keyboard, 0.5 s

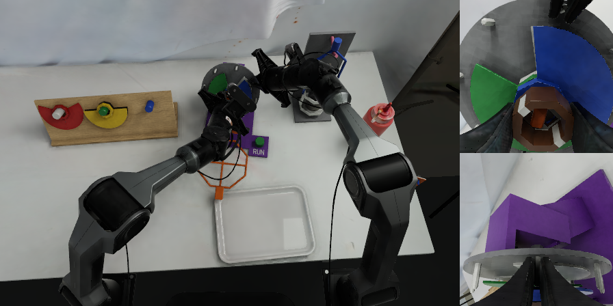R 66 687 529, -53 70 48, 52 71 -48, 5. L -9 716 487, 12 51 85, 70 56 -43, 40. Camera 871, -1 91 42, 100 1 0

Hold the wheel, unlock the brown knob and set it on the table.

R> x5 L> i6 e25 j43 x12
